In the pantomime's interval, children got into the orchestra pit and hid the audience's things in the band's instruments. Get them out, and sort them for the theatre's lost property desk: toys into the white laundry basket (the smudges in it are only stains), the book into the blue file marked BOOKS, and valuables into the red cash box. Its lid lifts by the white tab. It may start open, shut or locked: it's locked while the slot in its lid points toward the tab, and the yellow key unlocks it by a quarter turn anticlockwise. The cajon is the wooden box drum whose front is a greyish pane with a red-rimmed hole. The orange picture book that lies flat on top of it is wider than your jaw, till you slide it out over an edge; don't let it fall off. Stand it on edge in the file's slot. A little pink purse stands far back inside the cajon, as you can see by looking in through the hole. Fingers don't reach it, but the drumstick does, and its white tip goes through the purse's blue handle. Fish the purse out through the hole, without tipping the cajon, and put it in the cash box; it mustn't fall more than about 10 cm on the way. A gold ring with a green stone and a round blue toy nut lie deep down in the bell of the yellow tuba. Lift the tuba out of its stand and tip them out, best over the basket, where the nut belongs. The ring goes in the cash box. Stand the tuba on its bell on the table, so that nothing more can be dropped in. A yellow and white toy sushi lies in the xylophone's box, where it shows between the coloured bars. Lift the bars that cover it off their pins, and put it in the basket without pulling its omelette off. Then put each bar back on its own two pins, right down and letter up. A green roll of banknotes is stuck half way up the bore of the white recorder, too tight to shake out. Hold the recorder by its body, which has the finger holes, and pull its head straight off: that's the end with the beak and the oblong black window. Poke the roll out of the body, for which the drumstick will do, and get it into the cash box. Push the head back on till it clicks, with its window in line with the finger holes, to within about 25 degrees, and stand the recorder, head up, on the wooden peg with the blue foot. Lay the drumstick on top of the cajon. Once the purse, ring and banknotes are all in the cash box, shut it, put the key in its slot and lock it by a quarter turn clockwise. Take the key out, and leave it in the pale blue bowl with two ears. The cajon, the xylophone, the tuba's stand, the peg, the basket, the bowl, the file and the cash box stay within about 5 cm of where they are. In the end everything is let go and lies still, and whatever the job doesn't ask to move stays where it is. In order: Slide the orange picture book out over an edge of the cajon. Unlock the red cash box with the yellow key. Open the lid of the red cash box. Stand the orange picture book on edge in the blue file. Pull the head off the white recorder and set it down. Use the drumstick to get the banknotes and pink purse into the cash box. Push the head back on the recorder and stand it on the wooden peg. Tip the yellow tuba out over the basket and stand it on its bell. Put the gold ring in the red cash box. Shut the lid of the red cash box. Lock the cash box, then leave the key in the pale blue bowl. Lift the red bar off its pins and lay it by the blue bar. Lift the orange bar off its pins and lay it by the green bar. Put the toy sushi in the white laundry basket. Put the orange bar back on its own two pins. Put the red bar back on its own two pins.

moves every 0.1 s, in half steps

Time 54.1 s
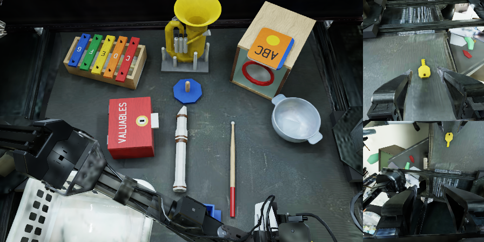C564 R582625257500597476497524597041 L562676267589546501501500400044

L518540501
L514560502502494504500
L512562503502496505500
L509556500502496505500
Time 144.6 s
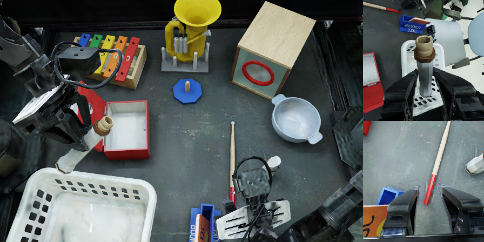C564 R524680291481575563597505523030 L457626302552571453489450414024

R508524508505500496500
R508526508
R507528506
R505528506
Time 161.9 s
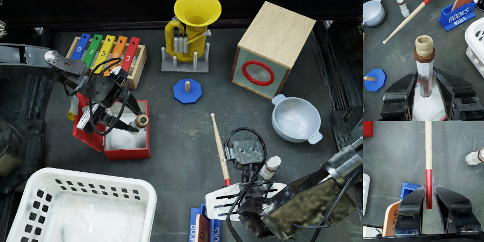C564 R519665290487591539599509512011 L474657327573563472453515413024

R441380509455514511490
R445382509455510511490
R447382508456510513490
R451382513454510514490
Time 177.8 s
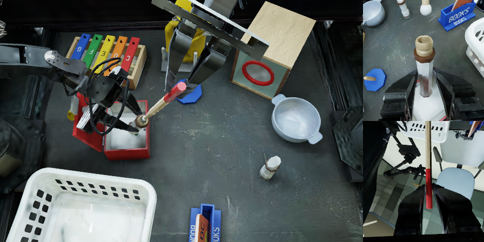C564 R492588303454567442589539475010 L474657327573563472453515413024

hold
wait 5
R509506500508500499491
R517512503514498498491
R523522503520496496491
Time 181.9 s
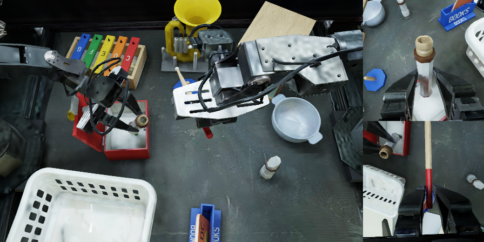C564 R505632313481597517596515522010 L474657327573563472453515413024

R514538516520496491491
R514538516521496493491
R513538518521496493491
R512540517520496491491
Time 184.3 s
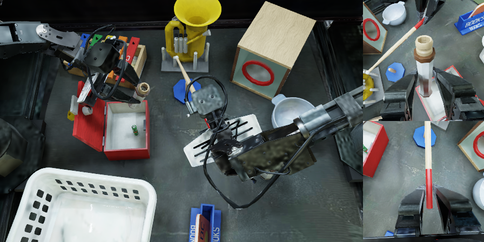C564 R512661324489576564591481538010 L475647341578560480463517409024

R514518516515498493491 L507488534501494497490
R514518518515498495491 L507488534503494497490
R514520518515496495491 L506488539503492497490
R514522516515496493491 L507488541502492495490
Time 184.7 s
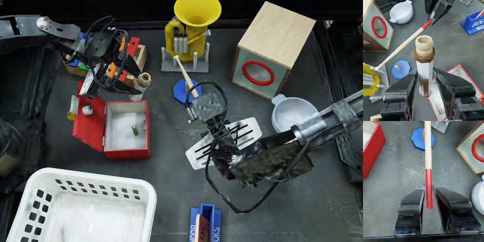C564 R513664325489572568589477538010 L475646346579559483467518407024

R514522518516496493491 L506488539502492495490
R514520518517496494491 L505488540502492495490
R515520519517496494491 L506488537502492495490
R514516516514496496491 L507488534501494497490
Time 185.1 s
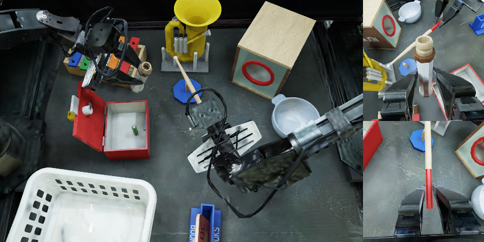C564 R514668327489568573588472539010 L476645352581557487471519406024

R513514514509498496491 L505488531501494497490
R513514514507500497491 L503490531501494497490
R510512513505500498491 L504490529501494497490
R510512513505500498491 L503490527501494497490
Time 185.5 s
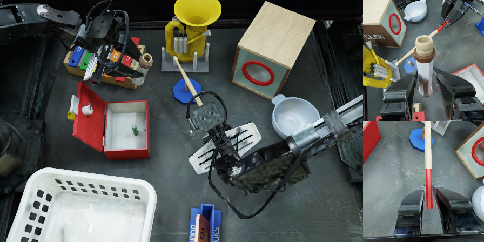C564 R514670327489567573587471539010 L476644356582557490474519405024

R510510513506500499491 L504490524
R513510514506502499491 L502492523503496497490
R513508514505500498491 L503492521
R510508513 L503492521500496496490
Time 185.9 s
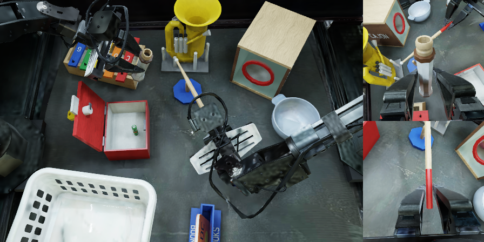C564 R515672327489567574587471539010 L476643358582556491476520405024

R509506511 L502492519
R510508513505502498491 L504492518
R511506515 L504492518501496497490
R513506514 L503490516
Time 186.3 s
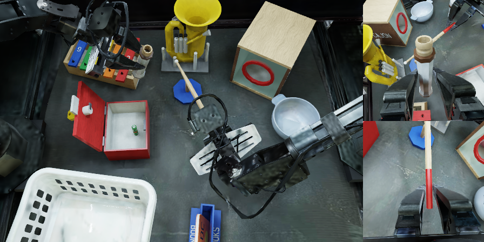C564 R515673327489567574587471539010 L476643360583555492478520405024

R511506515 L502490519
R511506515 L502490519503496497490
R512506517 L504492518
R511508515 L503492516
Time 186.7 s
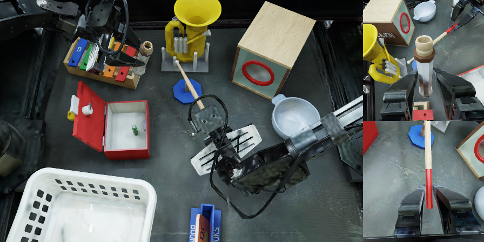C564 R515674328489567574587471539010 L476643362584555494479521404024

R511508515 L504492518
R509506516 L502492519501496497490
R509504516 L502492514
R512504517 L502492510
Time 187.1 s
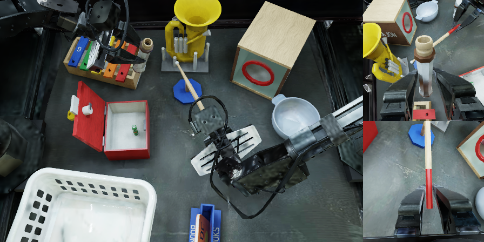C564 R515674328489567574587471540010 L476642364584554495480521404024

R511502515 L501494508
R511502515 L501494508
R511500515 L503494507
R508500512 L501496506
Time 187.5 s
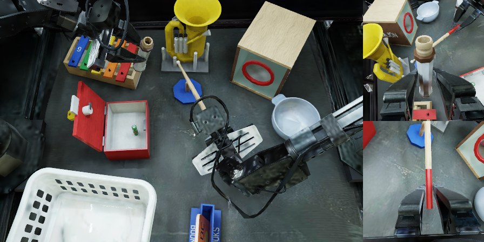C564 R516675328489566574587470539010 L476642365584554495481521404024

R504500509 L502496504
R502500505
R502498504
R501498502
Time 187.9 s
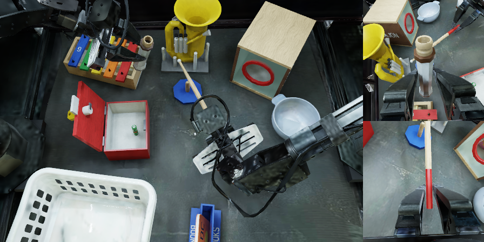C564 R517675329490565575587470539010 L476641365584554495481521404024

hold
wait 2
R501496497496506502491
R501494493493512503491
R501488487487524506491
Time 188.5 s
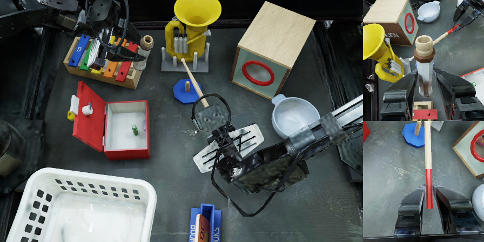C564 R518675329493567574589470535010 L476641365584554495481521404024

R497482479484534507491
R500480476481538506491
R499482474480538504491
R499482474478538505491
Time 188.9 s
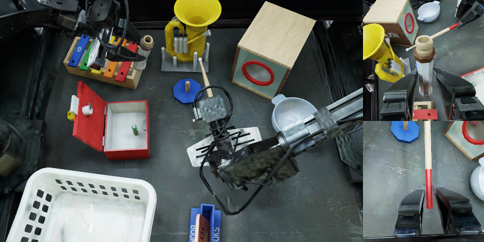C564 R518671326507574567596476517010 L476641365584554495481521404024

R499482474478538505491
R497480473478538505491
R496480471479538503491
R493480470479538503491
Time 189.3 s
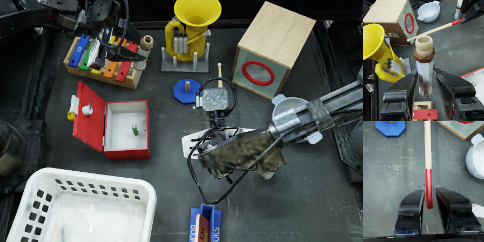C564 R518668322520581555598479496010 L476641365584554495481521404024

R493480470477538503491
R490478467477536503491
R489476465478536505491
R488478464477536503491
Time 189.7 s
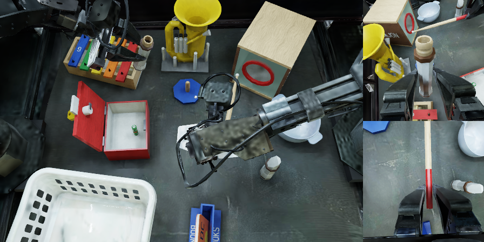C564 R518664318529587539595479476010 L476641365584554495481521404024

R487478462477536503491
R490484478484524503491
R494492492490510502491
R498498501495502502491
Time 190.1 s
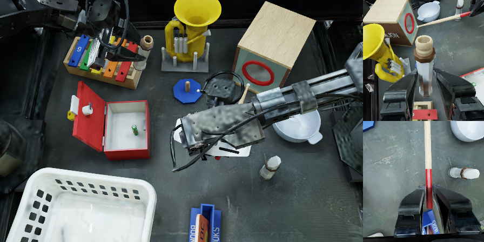C564 R517663316533590528591477465010 L476641365584554495481521404024

R499498503
R502498504
R502496505
R502492505
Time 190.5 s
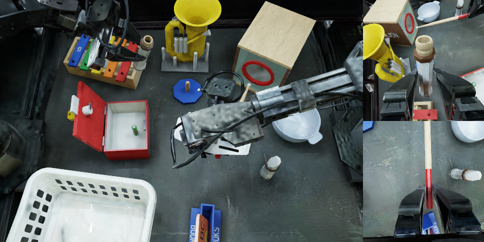C564 R518664317534590528591477464010 L476641365584554495481521404024

R502490505
R502488505
R502488505
R501488506
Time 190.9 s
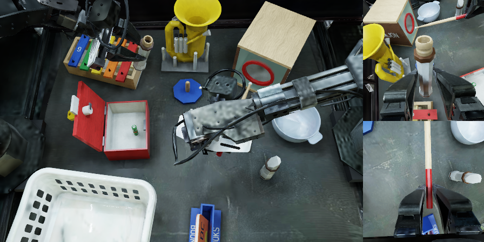C564 R518665318534590528590477464010 L476641365584554495481521404024

R501490506
R501490506
R501488502
R500488500
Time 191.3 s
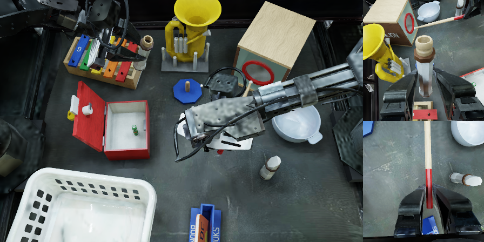C564 R519665320534590528590477464010 L476641365584554495481521404024

R497486497
R497486497
R497486497
R497486497
R497490499
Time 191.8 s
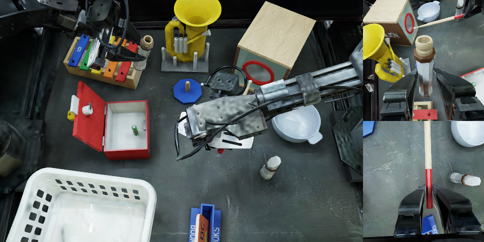C564 R519664320533590527591477465010 L476641365584554495481521404024

R499494498
hold
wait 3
R502504505502502499491
R503506512505504498491
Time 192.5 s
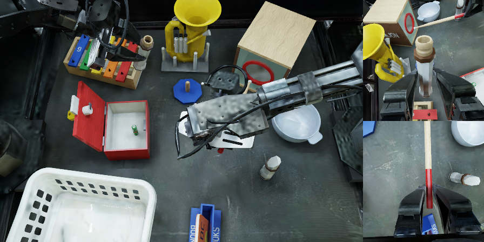C564 R519663320532591527591478465010 L476641365584554495481521404024

R508506523505504498491
R511508530
R515510533
R511506526
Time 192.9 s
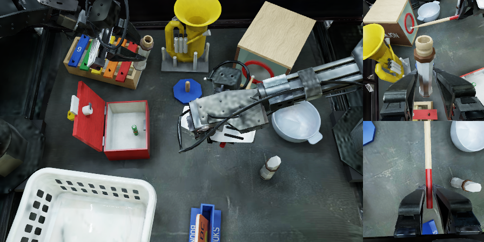C564 R521665324534590528590477463010 L476641365584554495481521404024

R511504524
R512506527
R514506531
R510504528
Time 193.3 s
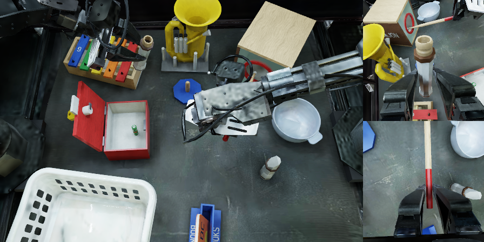C564 R523665328534590528590478463010 L476641365584554495481521404024

R511506526
R512506527
R514506531
R511506526
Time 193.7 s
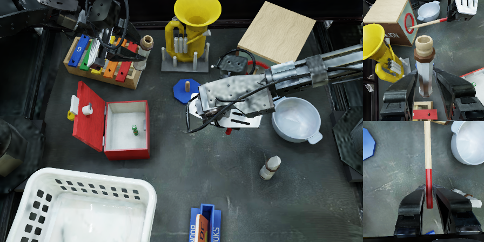C564 R525666333534590528590478463010 L476641365584554495481521404024

R511506526
R511506526
R510506528
R511506526
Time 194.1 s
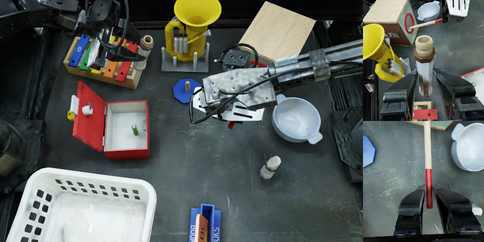C564 R526667336534590528590478463010 L476641365584554495481521404024

R511506524
R510506522
R509506520
R508506518
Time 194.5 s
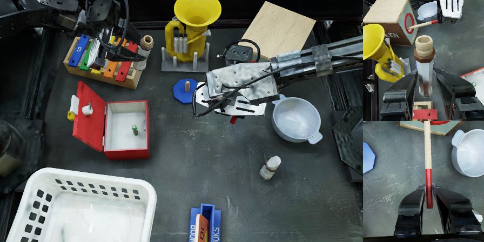C564 R528668340533590528590478463010 L476641365584554495481521404024

R507506516
R509506516
R508504514
R506504513
